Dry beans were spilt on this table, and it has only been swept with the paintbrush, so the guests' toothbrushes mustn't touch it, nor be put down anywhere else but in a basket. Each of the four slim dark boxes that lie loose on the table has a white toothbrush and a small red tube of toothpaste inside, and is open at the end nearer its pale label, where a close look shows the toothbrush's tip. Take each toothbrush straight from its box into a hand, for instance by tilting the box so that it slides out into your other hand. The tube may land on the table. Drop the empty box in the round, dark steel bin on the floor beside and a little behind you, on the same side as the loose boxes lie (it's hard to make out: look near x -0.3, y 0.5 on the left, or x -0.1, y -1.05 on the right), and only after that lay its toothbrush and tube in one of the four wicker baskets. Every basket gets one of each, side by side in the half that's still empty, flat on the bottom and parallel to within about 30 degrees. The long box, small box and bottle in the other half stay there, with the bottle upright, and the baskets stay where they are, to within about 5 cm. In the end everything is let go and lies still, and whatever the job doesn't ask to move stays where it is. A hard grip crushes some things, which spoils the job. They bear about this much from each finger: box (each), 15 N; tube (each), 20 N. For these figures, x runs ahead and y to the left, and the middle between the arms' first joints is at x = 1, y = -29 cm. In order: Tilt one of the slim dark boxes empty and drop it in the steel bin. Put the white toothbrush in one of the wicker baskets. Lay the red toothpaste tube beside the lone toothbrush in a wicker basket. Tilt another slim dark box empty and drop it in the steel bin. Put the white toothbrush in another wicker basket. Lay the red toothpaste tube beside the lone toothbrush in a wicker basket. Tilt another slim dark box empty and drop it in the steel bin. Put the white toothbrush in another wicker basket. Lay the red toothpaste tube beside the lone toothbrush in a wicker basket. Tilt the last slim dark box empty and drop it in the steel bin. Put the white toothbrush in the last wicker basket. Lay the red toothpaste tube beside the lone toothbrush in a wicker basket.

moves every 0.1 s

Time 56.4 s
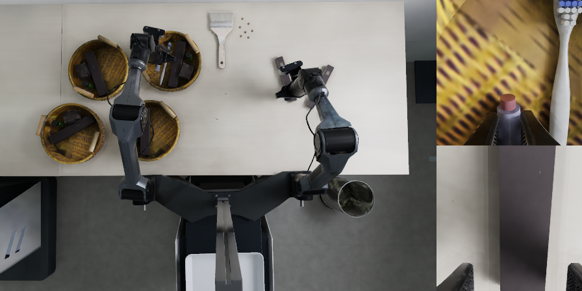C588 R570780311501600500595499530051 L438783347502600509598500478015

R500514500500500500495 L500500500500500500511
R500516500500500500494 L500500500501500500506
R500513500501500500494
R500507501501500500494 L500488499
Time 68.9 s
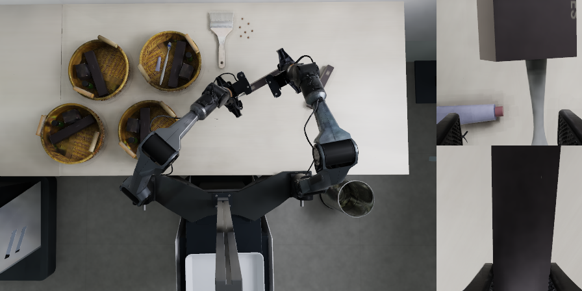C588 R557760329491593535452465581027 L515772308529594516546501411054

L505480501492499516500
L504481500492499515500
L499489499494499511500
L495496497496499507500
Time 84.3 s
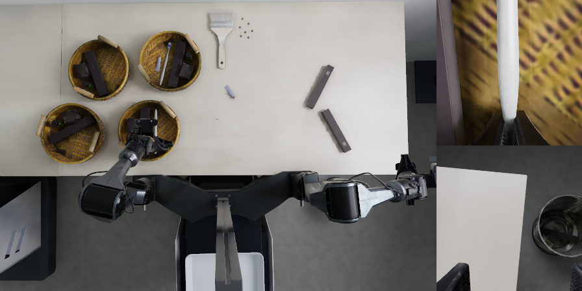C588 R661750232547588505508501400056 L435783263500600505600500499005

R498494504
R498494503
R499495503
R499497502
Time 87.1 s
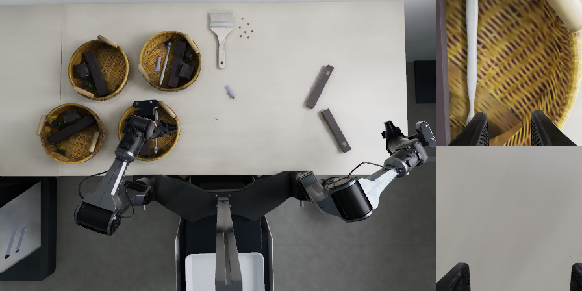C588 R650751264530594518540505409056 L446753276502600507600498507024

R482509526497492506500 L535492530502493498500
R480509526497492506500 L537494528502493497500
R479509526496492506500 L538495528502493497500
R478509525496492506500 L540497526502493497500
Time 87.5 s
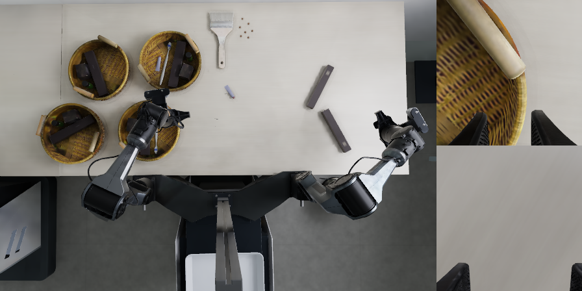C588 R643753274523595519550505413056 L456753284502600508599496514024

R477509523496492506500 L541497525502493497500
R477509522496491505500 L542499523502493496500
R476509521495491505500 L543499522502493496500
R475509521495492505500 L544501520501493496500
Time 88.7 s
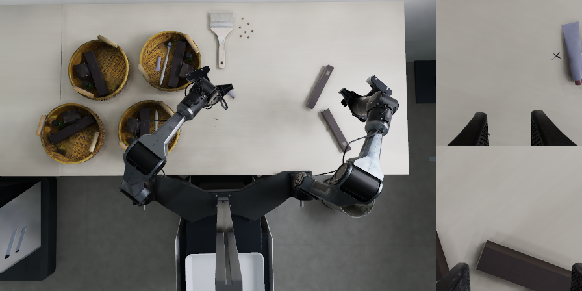C588 R616756295506599514574505433056 L494760305508599512592488538024

R476508508494493502500 L534507517500490496500
R480507505494495502500 L528506513500491496500
R488506502495497501500 L520502507500494497500
R491506501496498500500 L517501505500495497500
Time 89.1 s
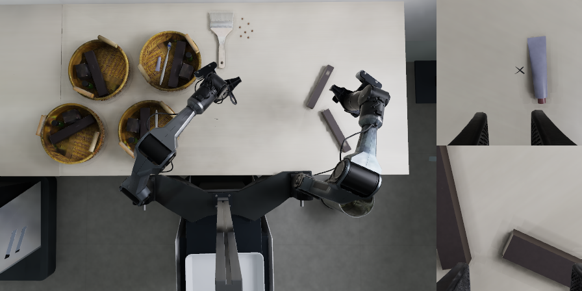C588 R610757298504599511579504438056 L501764309509599513588486546024

R492506500496498500500 L516501505500495497500
R492506500496498500500 L516501505500495497500
R493506500496498500500 L515501503499496498500
R495506499496498500500 L514500502500497498500
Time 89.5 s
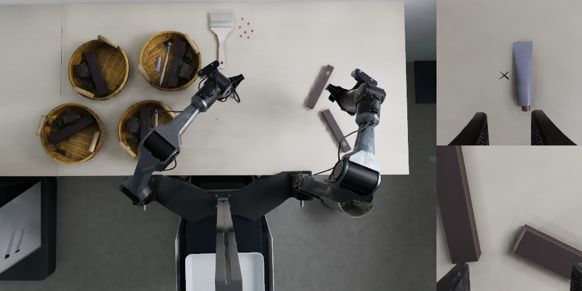C588 R607757299503599510580504441056 L504766311510599513585485550024

R495506499496499500500 L513499502500497498500
R495506499496499500500 L513499502500497498500
R495505499496499500500 L513499503500497498500
R498505498497499500500 L510497501
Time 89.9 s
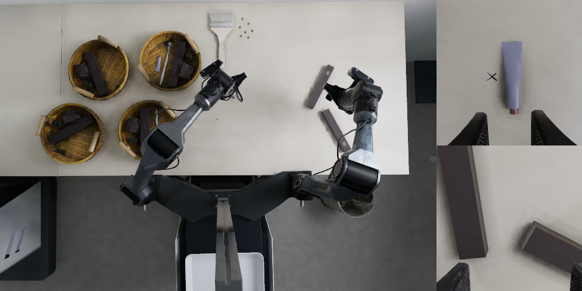C588 R604758300502600509581503442056 L507767313510599513584485553024

R500505497 L508496500
R502505497 L506495499
R502505497 L506495499
R502505497 L506495498
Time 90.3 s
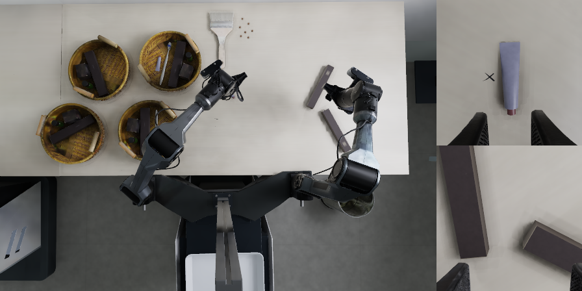C588 R604758300502600509582503442056 L507767313510599513583485553024

R502505497 L506495498
R501504497 L505496499
R501503498 L503497499
R501502498 L502498500
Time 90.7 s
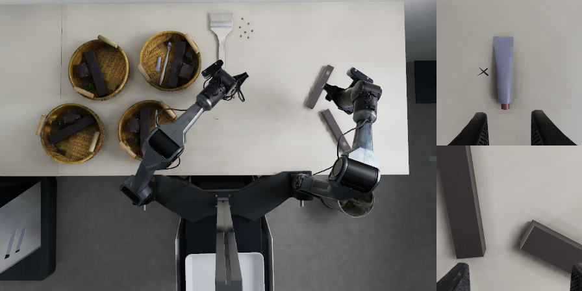C588 R605759299503600507582502442056 L508766313511599513583484553024

R500501499 L501499500
L500500500
hold
hold
hold
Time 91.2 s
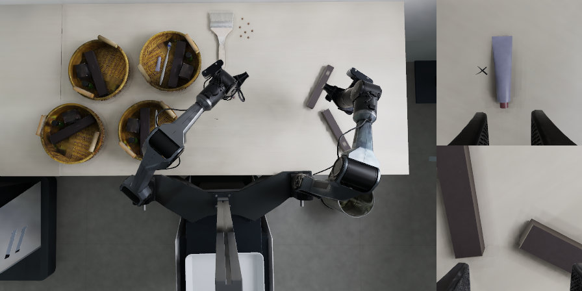C588 R605759299503600507582502442056 L509766313511598513583484553024

L503511500498500501511
L506521500497500502511
L508527500496500503506
L507527499496500503500
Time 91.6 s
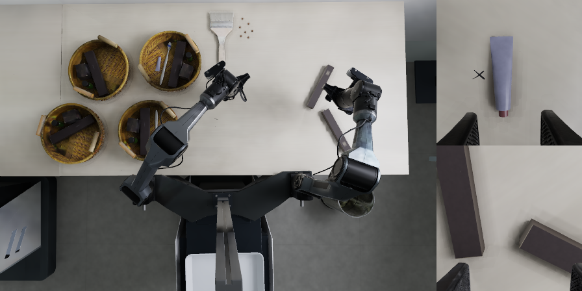C588 R605759299503600507582502442056 L510772313509599510583487554035

L505522499497500503500
L503512500
L502509500498500501500
L501508501
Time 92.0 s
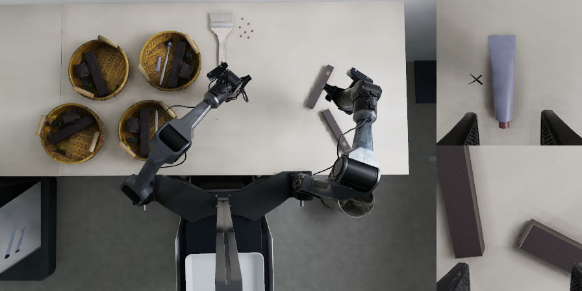C588 R605759299503600507582502442056 L511777312507599508584490554035

L500509500499500501500
L500510500499500502500
L500509501
L501509501499500502500
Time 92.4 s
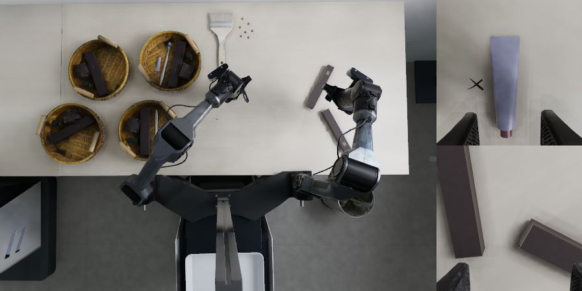C588 R605759299503600507582502442056 L511781312506600506584492554035

L500508501
L500505501
L499502501
hold
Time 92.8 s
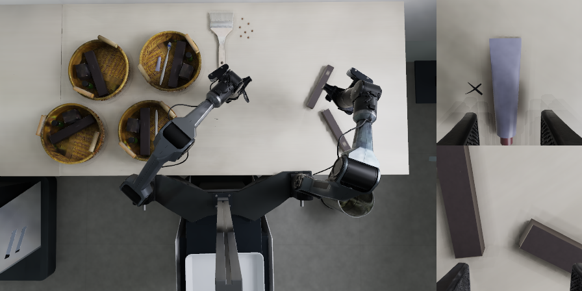C588 R605759299503600507582502442056 L512782312505600505584493555035

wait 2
L499505501500500500495
L499510501500500500495
L500512501500500500494
L499513501500500501494
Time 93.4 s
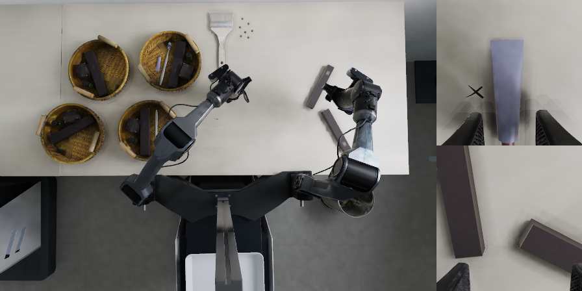C588 R605759299503600507582502442056 L511784312504600505584494555028

L499509501500500500494
L500506501501500500494
L500503501501500499494
L500503501501500500494
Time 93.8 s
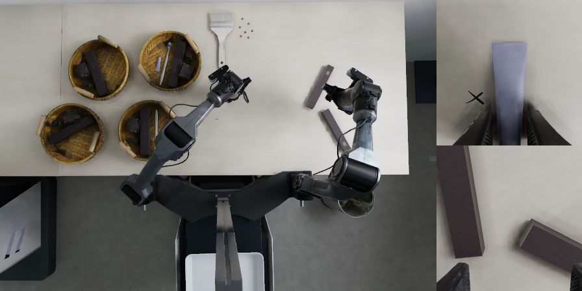C588 R605759299503600507582502442056 L511785312504600504584494555020

L500502501501500500494
L500502501501500500494
L500502500500500500494
L500502500500500500495
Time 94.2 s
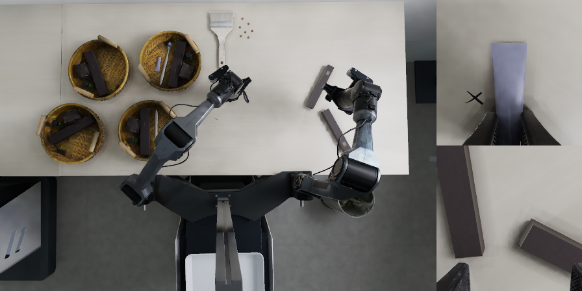C588 R605759299503600507582502442056 L511785312504600505583494555013

hold
L499502500
L499487500501500499500
L499473500502500498507
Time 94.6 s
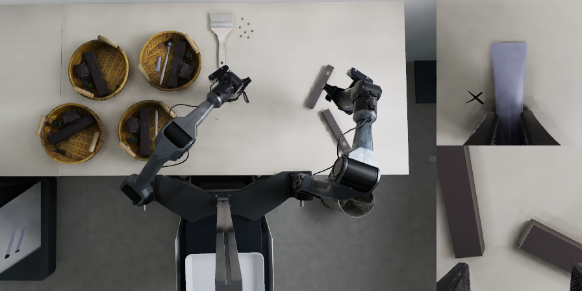C588 R605759299503600507582502442056 L511785312505600505583493555013

L495461498503502498500
L491452498503505498500
L484452494503508499500
L477456491502511501500
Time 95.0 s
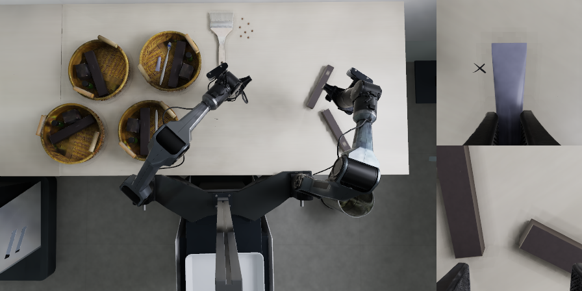C588 R605759299503600507582502442056 L510772311508599509586488550013

L470460489501512502500
L467463489501513502500
L464465490502512502500
L463468490502512502500
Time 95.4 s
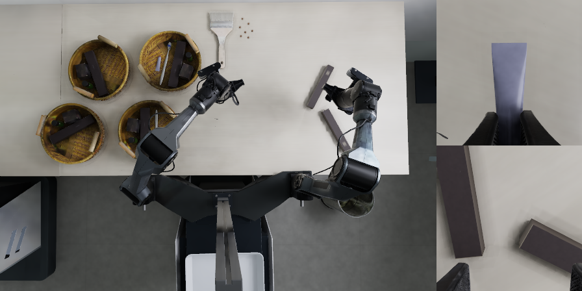C588 R605759299503600507582502442056 L501761307508599510592489538013

L460471491502510502500
L458473492502510502500
L457476493501508502500
L456478494501508502500
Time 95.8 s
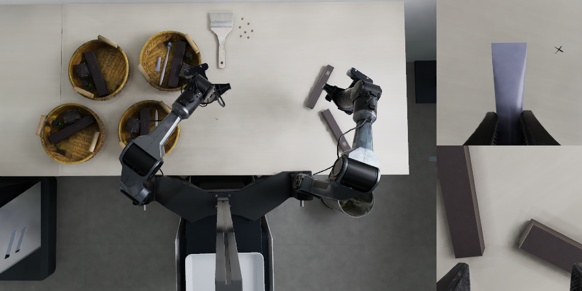C588 R605759299503600507582502442056 L489754304508599510595489529013

L456481493501507502500
L455483492501507502500
L456484490501506502500
L456485488501506503500
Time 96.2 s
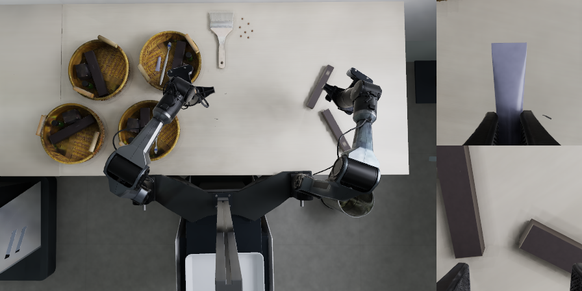C588 R605759299503600507582502442056 L475750301507599511597491522013

L457486486501506503500
L457487485501506503500
L457489483501507502500
L457491481501507502500
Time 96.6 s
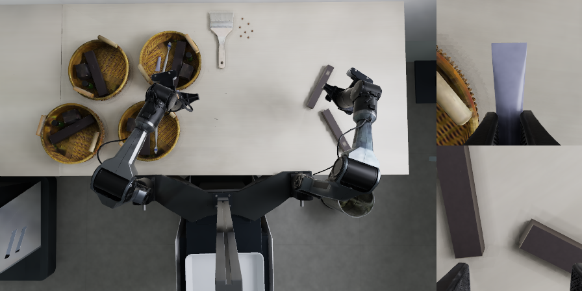C588 R605759299503600507582502442056 L462747296505599511598493516013

R495503503499498500500 L458492478501507502500
R489505507498496500500 L461493478501507502500
R485507510498495501500 L463495477502507502500
R483507512498495501500 L464496475502506502500
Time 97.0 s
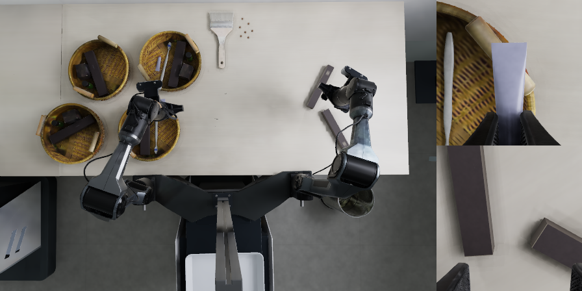C588 R601761301502600504584501446056 L449746288504599511599495509013

R485506511498495501500 L467498475502506502500
R486505510498496500500 L472499479502506502500
R488504508498497500500 L477499483502505502500
R492502505 L485498490501503501500
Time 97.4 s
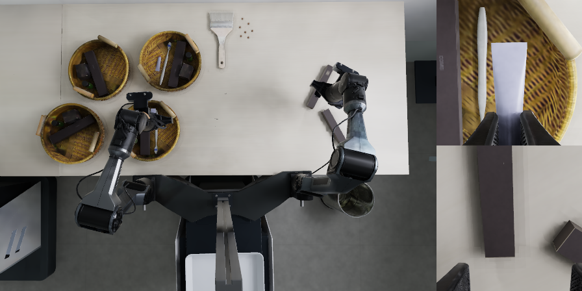C588 R596763304501600502586500450056 L441746280503599511600496504013

R494501504 L488498492501503501500
R496501503500499500500 L490498492501503501500
R496501504 L490499491501503501500
R496501504500498500500 L490499492
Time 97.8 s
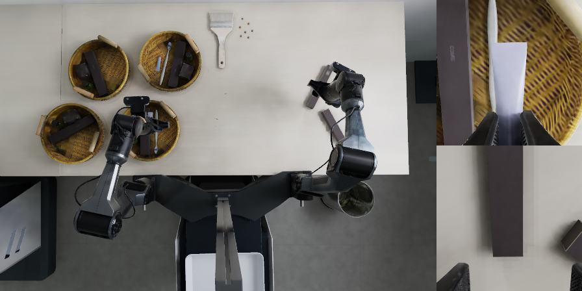C588 R594764304501600501587500451056 L438747277503599511600497502013

R496501504 L491498494
R496501504 L492498495501502501500
R497501503500499500500 L492498495
R497500504 L492498494
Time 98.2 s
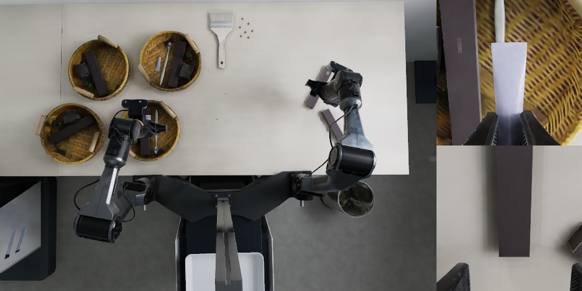C588 R593764305501600500588499452056 L436748275502599511600498500013

R498500503 L494498496
R499499503 L496497499
R500499502 L497497500
R500499502 L497497501
L498496501
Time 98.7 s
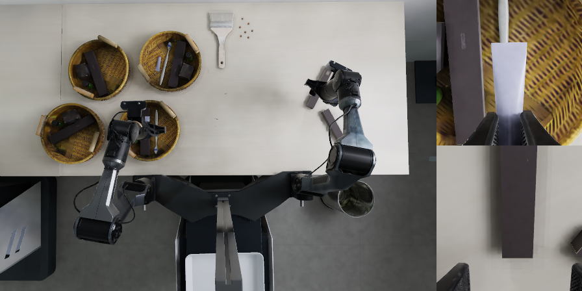C588 R593765305501600500588499452056 L436748274502599511600498500013

L498496501
L498497501
L499497501
L499498501
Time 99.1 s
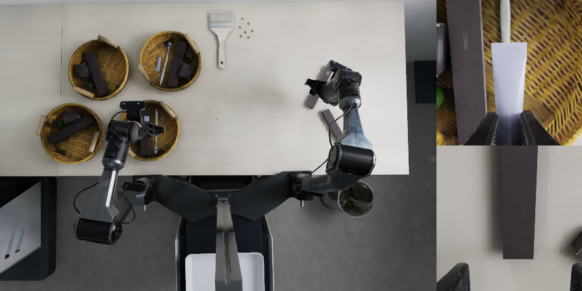C588 R593764306501600501588499452056 L435747274502599512600498500013

hold
hold
hold
hold
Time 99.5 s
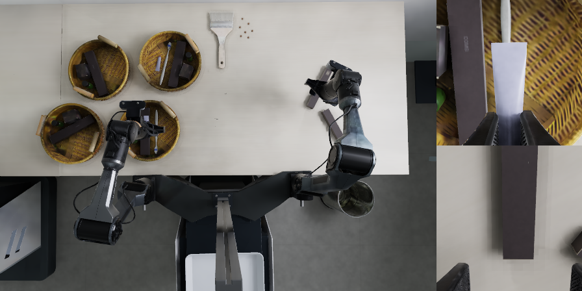C588 R593764306501600501588499452056 L435747274502599513600498500013

hold
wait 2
R501510500500499500495 L506511500498500500500
R501521501500499500495 L512522501496501500500
R500529500 L516533500494500501500
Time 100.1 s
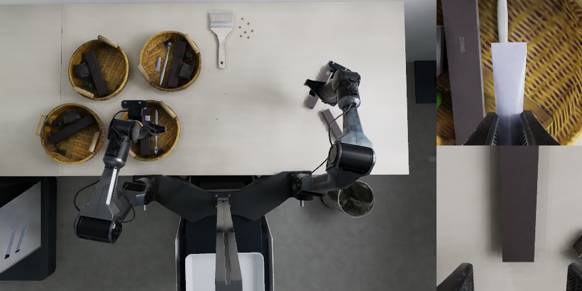C588 R593767305501600499588499452052 L436749275502599511600498499013

R500533500 L519539498493500501500
R501533500 L517541497494499501500
R501533501 L515542497494499501500
R501523501 L511543497496499501500
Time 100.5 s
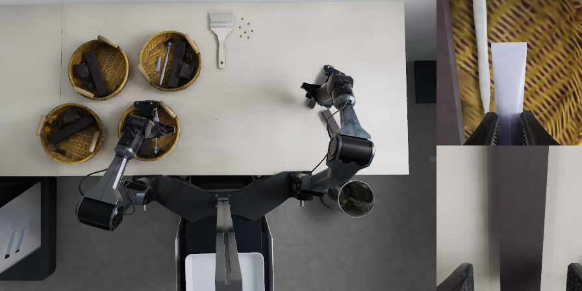C588 R592778305501600499588499452052 L441761274501600504600499499013

R501513501 L508543496497500501500
R501505500 L505540497
R501502499 L503536497
R501502499 L502531498
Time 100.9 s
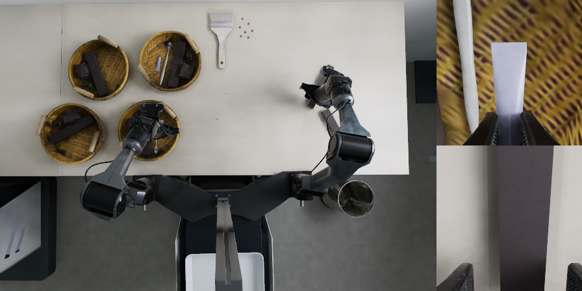C588 R592779305501600499588499452052 L442773274500600502600500498013

R501502499 L502521498
L502518497
L502517496
L501517496
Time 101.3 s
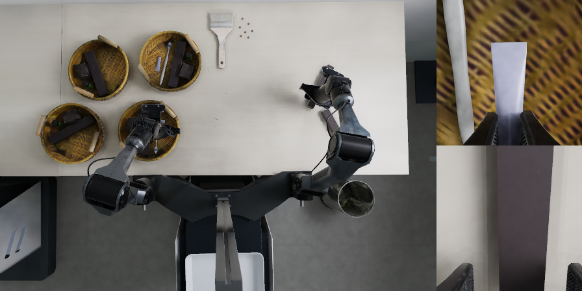C588 R592780305501600500588499453052 L443777274500600503600500498013

L501516496
L501515496
L501515495
L501515495
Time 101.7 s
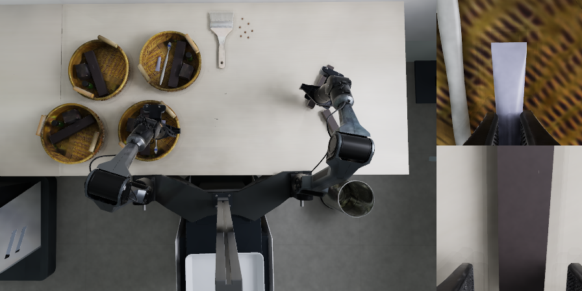C588 R592780305501600500588499453052 L443780275500600503600500498013

L501513495
L501510495
L501507495
L500506494
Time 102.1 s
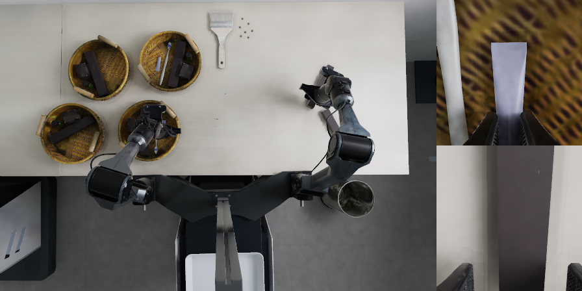C588 R592780305501600500588499453052 L443782275500600503600500498013

L500506494
L500505495
L501502497
hold
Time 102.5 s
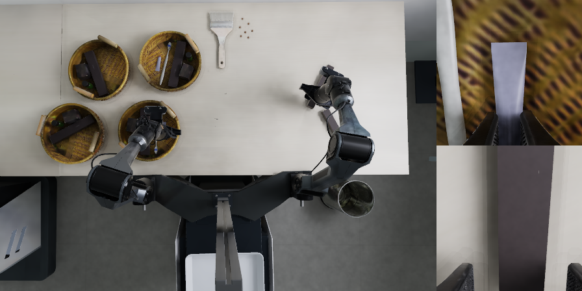C588 R592780305501600500588499453052 L443783273500600502600500498013

hold
hold
hold
R500507500500500500495 L500500500500499500514
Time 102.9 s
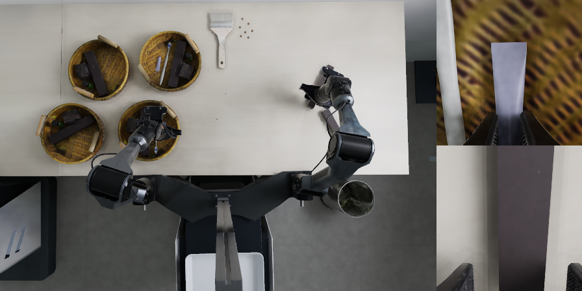C588 R592780305501600500588499453051 L443783273500600502600500498015

R500514500500500500495 L500500500500499500511
R500515500500500500494 L500500500500500500506
R500515500499500500494
R500509500499500500494 L500492500
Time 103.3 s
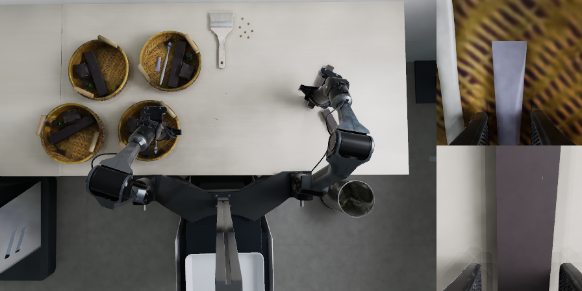C588 R592784305501600500588499453042 L443783273500600502600500499024

R500505500499500500494 L500484500
R500503500500500500494 L500477500
R500502500500500500494 L500473501
R500502500500500500494 L500471502
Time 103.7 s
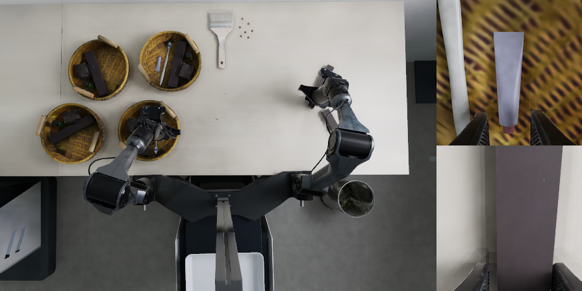C588 R592784305501600500588499453034 L443777273500600502600500499024

R500502499499500500494 L500471502
R500502499499500500494 L500471502
R500501499500500500494 L499471502
L499471502
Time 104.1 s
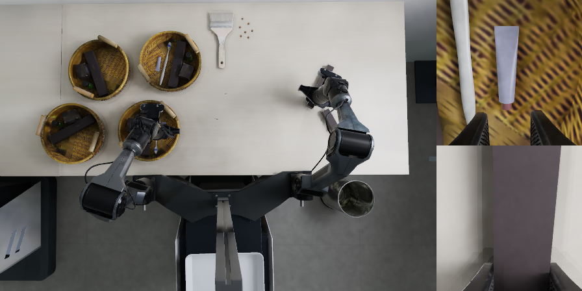C588 R592785305501600500588499453027 L443770273500600502600500499024

L499471501
L500471502
L501471502500502500500
R500486500 L505474505501505498500
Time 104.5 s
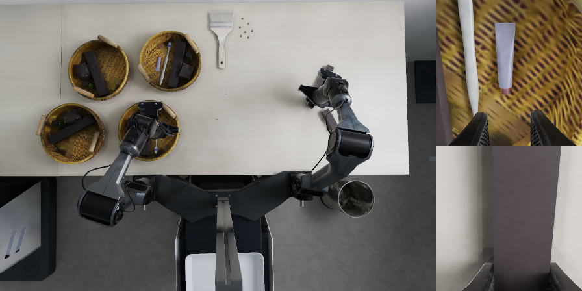C588 R592785305501600500588499453027 L444762274500600502600500498024

R500472500 L510476507502508497500
R498462500500496500500 L515482509503511496500
R496456503500491499500 L518487510504513496500
R493466506501485498500 L520491511504514495500
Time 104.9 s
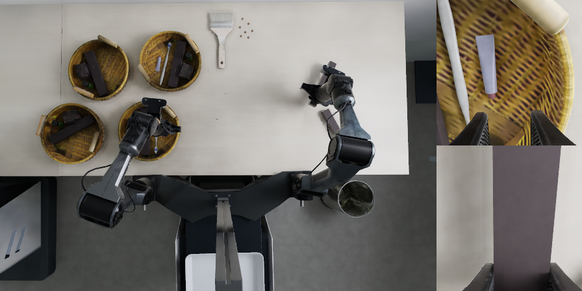C588 R592775306502600501591499458027 L448758276504600504599497487024

R490477507501479497500 L521493512504514495500
R489486508501476496500 L521495513504514495500
R489488508501475496500 L522496515505514495500
R489488509501475495500 L523496516506514495500
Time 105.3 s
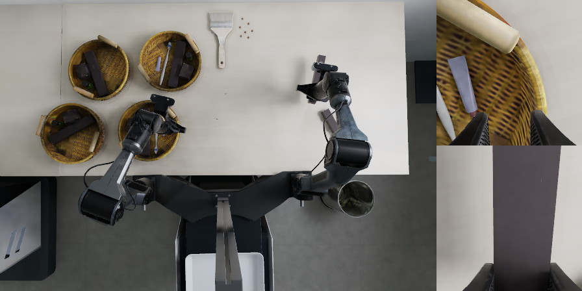C588 R589772308505600502598496482027 L454757279509599506596493472024

R488488510501475495500 L523496516506514495500
R488488510501475496500 L524495516506514495500
R488489510501475496500 L524495515506513495500
R489490509501475496500 L524495515507513495500
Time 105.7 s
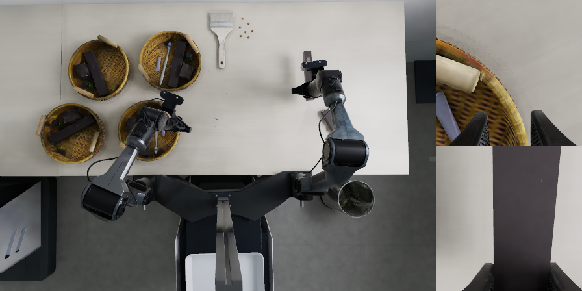C588 R585771311508600505599492509027 L460757282514599509590490459024

R489491509502475496500 L524495515507513495500
R489491510502475496500 L524495515507514496500
R488491511502475496500 L524495515507514496500
R488490512503475496500 L524495514507513495500
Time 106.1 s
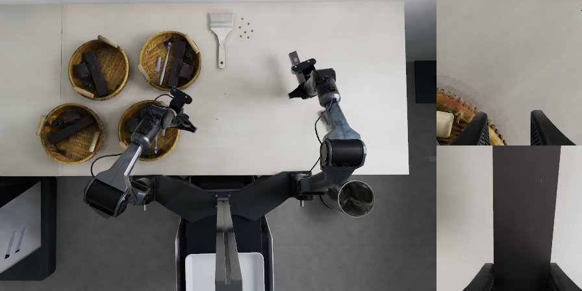C588 R581770312510599507593488536027 L467757285520597511583490445024

R488490513503475496500 L525495514507513495500
R488491514504474497500 L525494514508513495500
R487491515504474497500 L526494514508513496500
R487491515505474497500 L525494513508513496500
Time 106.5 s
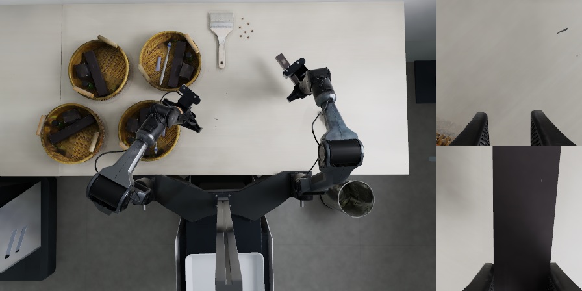C588 R578769314510599511578485560027 L474758288525596514574490434024

R486491514505475497500 L526494513508513496500
R486491514505475498500 L526493513508513496500
R486491514505475498500 L526493513508513495500
R486491514505475498500 L526494513508513495500
